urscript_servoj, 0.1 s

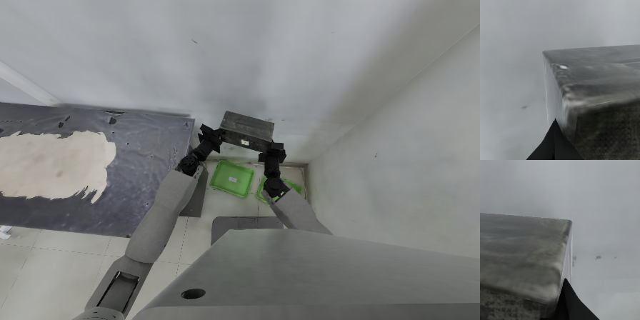R joints 15 -19 34 115 -12 -6 -43, 477 -77 842, 99 -7 -11, -7 -100 -2, 0. L joints -13 28 -15 -111 22 7 9, 534 138 839, 85 -51 -14, -51 -86 0, 0. Torso joints -349. Base. Camera 160 60 1422, 37 -1 -93, -1 -100 1
servoj([0.2541, -0.3364, 0.5980, 2.0130, -0.2093, -0.1110, -0.7444]) # right
rq_move(255) # right
servoj([-0.2291, 0.4926, -0.2558, -1.9298, 0.3762, 0.1220, 0.1541]) # left
rq_move(255) # left
set_torso([-0.349])
set_base([0.000, 0.000, 0.0000])

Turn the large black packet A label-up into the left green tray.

set_base([0.000, -0.004, -0.0207])
